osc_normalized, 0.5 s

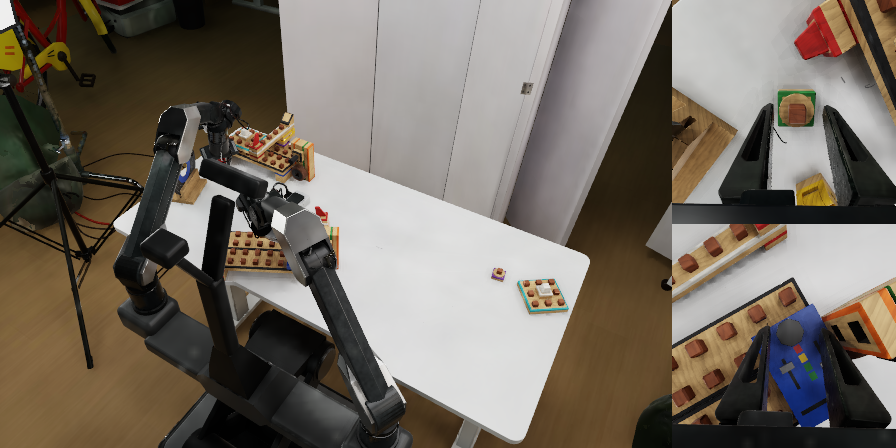R 295 54 89, 65 -5 -76, -5 -100 3, 36. L 473 486 36, 20 29 -94, 84 -54 1, 41. Camera -457 -517 1042, 61 38 -69, 53 -85 0

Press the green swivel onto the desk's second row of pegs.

[-0.035, 0.001, 0.085, 0.000, 0.000, 0.000, 0.21, -0.004, -0.001, 0.003, 0.000, 0.000, 0.000, 0.15]
